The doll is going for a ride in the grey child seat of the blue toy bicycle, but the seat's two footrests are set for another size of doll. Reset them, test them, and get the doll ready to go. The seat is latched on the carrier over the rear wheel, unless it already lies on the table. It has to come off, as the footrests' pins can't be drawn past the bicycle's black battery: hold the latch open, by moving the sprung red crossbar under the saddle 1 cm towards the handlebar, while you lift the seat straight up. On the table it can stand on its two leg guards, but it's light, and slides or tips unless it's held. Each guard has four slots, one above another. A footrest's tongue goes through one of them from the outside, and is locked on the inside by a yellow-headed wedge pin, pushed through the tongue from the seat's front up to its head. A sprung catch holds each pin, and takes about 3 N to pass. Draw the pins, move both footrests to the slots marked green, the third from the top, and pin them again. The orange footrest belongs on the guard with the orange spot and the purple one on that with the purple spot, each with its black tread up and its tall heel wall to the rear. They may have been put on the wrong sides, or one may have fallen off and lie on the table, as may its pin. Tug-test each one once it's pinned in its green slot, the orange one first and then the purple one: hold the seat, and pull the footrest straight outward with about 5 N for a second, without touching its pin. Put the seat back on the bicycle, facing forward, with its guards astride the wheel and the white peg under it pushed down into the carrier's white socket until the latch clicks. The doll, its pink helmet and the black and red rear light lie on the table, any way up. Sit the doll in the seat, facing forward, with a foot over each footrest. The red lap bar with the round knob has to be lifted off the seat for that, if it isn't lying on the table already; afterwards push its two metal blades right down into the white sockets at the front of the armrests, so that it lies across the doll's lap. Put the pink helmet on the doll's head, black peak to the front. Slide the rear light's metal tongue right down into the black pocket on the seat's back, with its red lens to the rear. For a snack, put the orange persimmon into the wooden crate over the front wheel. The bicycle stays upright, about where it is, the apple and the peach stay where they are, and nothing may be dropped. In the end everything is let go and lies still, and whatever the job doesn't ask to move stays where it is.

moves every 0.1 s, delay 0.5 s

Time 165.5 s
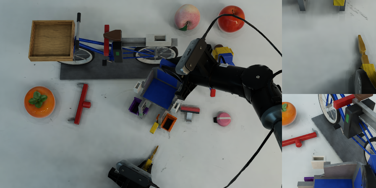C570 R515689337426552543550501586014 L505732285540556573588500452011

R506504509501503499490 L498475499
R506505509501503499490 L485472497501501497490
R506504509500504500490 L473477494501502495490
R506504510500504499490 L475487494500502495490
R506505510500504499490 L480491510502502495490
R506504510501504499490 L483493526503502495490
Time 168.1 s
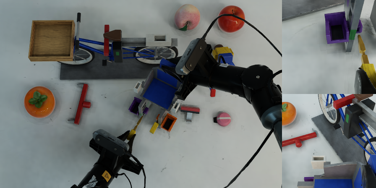C570 R515689337426552543550501586014 L495724303546548575586496450011

R506505509500504499490
R506504509501503499490
R506504509501503499490
R506505509501504499490
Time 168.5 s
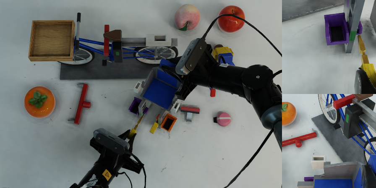C570 R515689337426552543550501586014 L495724303546548575586496449011

R506505510501504499490 L498500501
R506504510500504500490 L497499502500499500490
R506505509500504499490 L498499501
R506505509500504499490 L499500500
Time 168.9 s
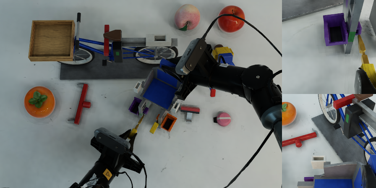C570 R515689337426552543550501586014 L495724303546548574586496449011

R506505510501504499490
R506504509501503499490
R506505509501503499490
R506504509500504500490
R506504510500504499490
R506505510500504499490
R506504510501504499490
R506504510501504499490 L500499503
R506504510501504499490 L500499505
R506504509501503499490 L502499507
R506504509501503499490 L504500508
R506504509500504500490 L506501512
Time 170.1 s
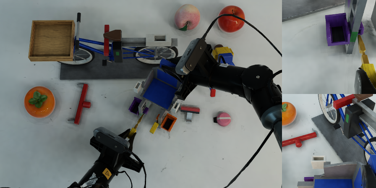C570 R515689337426552543550501586014 L495724304546548575586496450011

R506504510500504499490 L507501515
R506504510501504499490 L507501515
R506504510501504499490 L507500514
R506504510501503499490 L506500512501500501490
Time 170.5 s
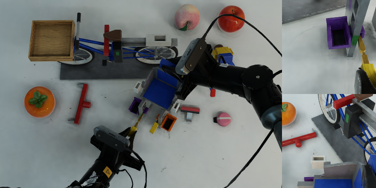C570 R515689337426552543550501586014 L495723305546548575587495450011

R506505509501503499490 L504500508
R506504509501503499490 L504499508
R506505509501503499490 L505499508
R506504509501504499490 L506499509
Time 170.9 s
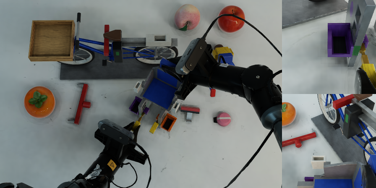C570 R515689337426552543551501586014 L498723309545549575587494451011

R506504509501503499490 L506499509
R506505509501503499490 L505499507
R506504509501503499490 L503499504
R506504509501504499490 L502499503
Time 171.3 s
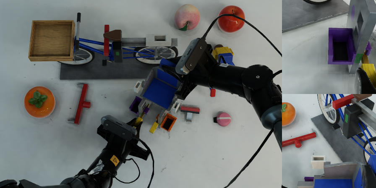C570 R515689337426552543551501586014 L499724312545549575587495451011

R506505509500504499490 L502499503
R506505509500503499490 L502499503
R506505508500503500490 L502499503
R506504509501503499490 L502499503
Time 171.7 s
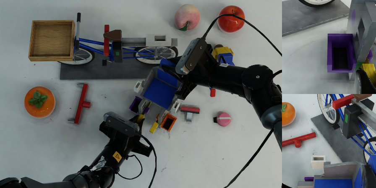C570 R515689337426552543551501586014 L500724313545549575587495451011

R506504509501503499490 L501499503
R506505509500504500490 L501499502
R506505508500503500490 L500498501
R506505508500503500490 L500498501
R506505508500503499490
R506505508500503499490 L500499501501500500514
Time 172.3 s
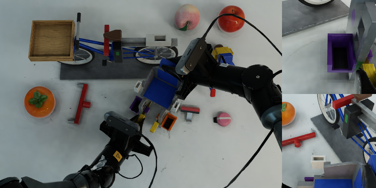C570 R515689337426552543551500586014 L501724314545549575587496451011

R505505508500503500490 L500499501501500500513
R505505508500503500490 L500499500501500500510
R506505508500503500490 L499502497
R506505508500503499490 L499503497
R506505508500503499490 L499503496
R506505508500503500490 L495500490
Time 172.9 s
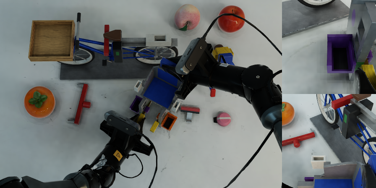C570 R515689337427552543551500586014 L501723314545548575587496451018

R505505508500503500490 L491496483
R505505508500503500490 L489491479
R506505508500503499490 L490485478499500499500
R506505508500503499490 L482481493501500498500
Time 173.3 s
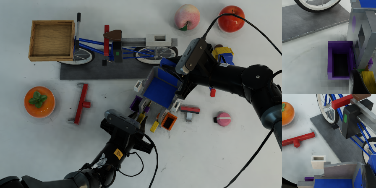C570 R515689337427552543551500586014 L501723315545547576587496451023

R506505508500503500490 L473480506
R505505508500503500490 L474485510502500499500
R505505508500503500490 L485496518499501498500
R506505508500503499490 L496505523497502497500
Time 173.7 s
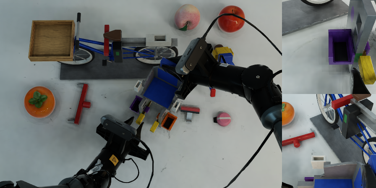C570 R515689337427552543551500586014 L498722310545549575587497450023

R506505508500503499490 L501507519497501498500
R506505508500503500490 L506510518497501499500
R505504508500503500490 L508510516
R505505508500503500490 L508509514
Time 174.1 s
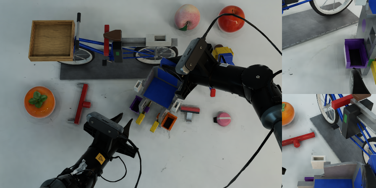C570 R515689337427552543551500586014 L491716313546546576586497450023

R506505508500503499490 L507508512
R506505508500503500490 L505508510
R506505508500503500490 L505507509
R505505508500503500490 L504506508
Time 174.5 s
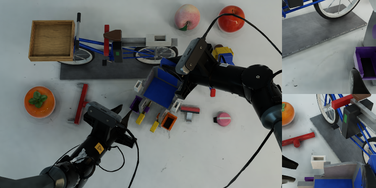C570 R515689337427552543551500586014 L492719319548546575585495448023

R506505508500503499490 L504505508
R506505508500503499490 L503505508
R506505508500503500490 L503505508
R505505508500503500490 L503505506
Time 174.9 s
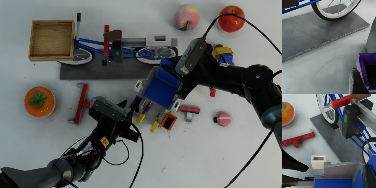C570 R515689337427552543551500586014 L494721322548546575585495448023

R505505508500503500490 L502503504
R506505508500503499490 L501502502
R506505508500503499490 L500501502
R506505508500503500490 L500502501
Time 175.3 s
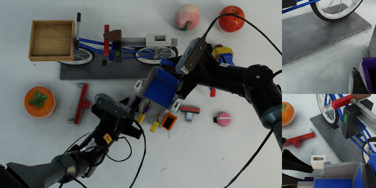C570 R515689337427552543551500586014 L496722325548546575585495448023

R505505508500503500490
R505505508500503500490
R506505508500503499490
R506505508500503499490
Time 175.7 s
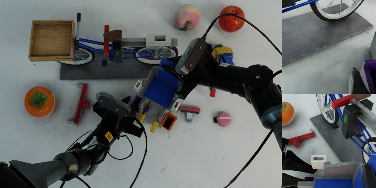C570 R515689337427552543551500586014 L496723326548546574585495448023

R506505508500503500490
R505505508500503500490
R505505508500503500490 L500500500500500499494
R506505508500503499490 L500500500500500499494
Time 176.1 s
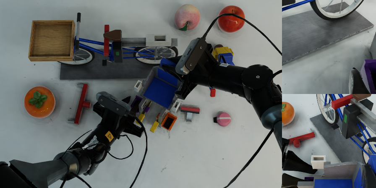C570 R515689337427552543551500586014 L496723326548547574586494448023

R506505508500503499490 L500499500500500500488
R505505508500503500490 L500499500501500500490
R505505508500503500490 L500499500501500500492
R506505508500503500490 L500499500501500500494
R506505508500503499490 L500499500501500500495
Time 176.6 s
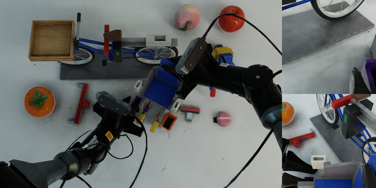C570 R515689337427552543551500586014 L496724326548548574586493449018

R506505508500503499490
R506505508500503500490
R505505508500503500490 L500499500500500500504
R505505508500503500490
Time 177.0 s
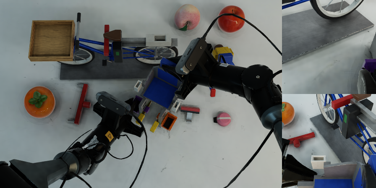C570 R515689337427552543551500586014 L496724326548548574586493449005

R506505508500503499490
R506505508500503499490
R506505508500503500490
R505505508500503500490
R505505508500503500490
R506505508500503499490
R506505508500503499490
R506505508500503500490 L497500501
R505505508500503500490 L495500502
R505505508500503500490 L492500504
R506505508500503499490 L490500505
R506505508500503499490 L487500506
R505505507 L486500506
R505504507 L486500505
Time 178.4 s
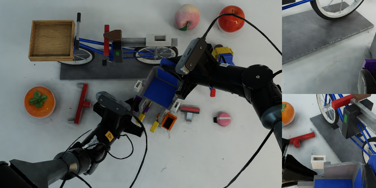C570 R515689337427552543551500586014 L496723326548547574585494448004

R505504506 L487500505500497500500
R506504506 L488500505500496500500
R505504506 L488500504499496500500
R505504505 L488500504499496500500
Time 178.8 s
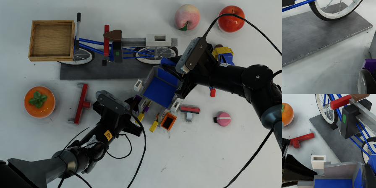C570 R515689338427552544552501585014 L496723326550547573584494446004

R504504505 L488500505499496500500
R504504505 L489501504499497500500
R505504505 L490501504499497500500
R505504505 L491501504499497500500
R505504505 L492501504
R506504505 L492501504
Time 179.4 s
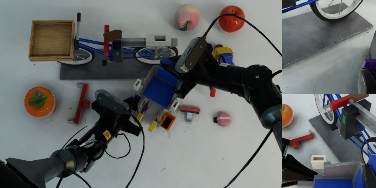C570 R515689338427552544553501585014 L496723326550547573584494446004

R506504505 L492501504
R506504504 L492501503
R506504504 L492501503
R506504504 L493501503
R506504504 L493501503
R506504505 L493501503
R506504505 L493501503
R506504504 L493501503
R506504504 L493501503
R506504504 L499502501
R506504504 L504502498
R506504504 L504502499
R506504504 L503502499
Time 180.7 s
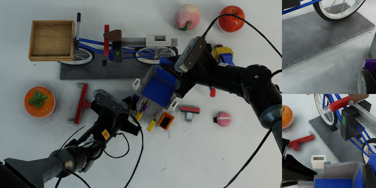C570 R515689338427552544553502585014 L495723327550547573584494446004

R506504504 L503502499500500499516
R506504504 L504502500500500499516
R506504504 L504501499500500500510
R506504505 L508501497
R506504505 L508501497
R506504505 L507501498
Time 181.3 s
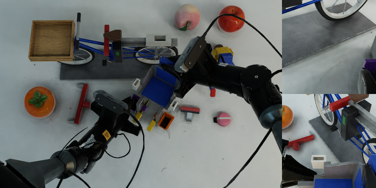C570 R514689338427552544553502585014 L494723327548547574586494449007

R507504505 L501496489
R507504505 L495489480
R506504505 L489484474
R507504505 L486480472
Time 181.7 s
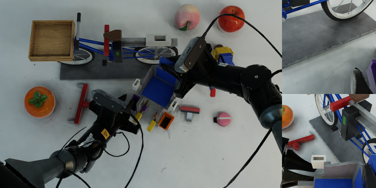C570 R514689338427552544553502585014 L493723327546547575587494450019

R507504505 L486480473
R507504505 L485480472
R507489505 L490486481
R507474505 L495491489
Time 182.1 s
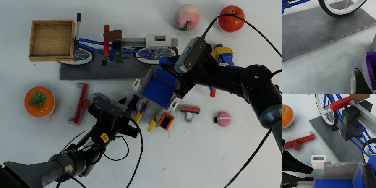C570 R514689338427552544552502585014 L492723324547548574586494450019

R508461505500503499490 L499496495
R508448505501505501490 L500497497
R506449506503505503490 L500498497
R507436507504507505490 L500497497
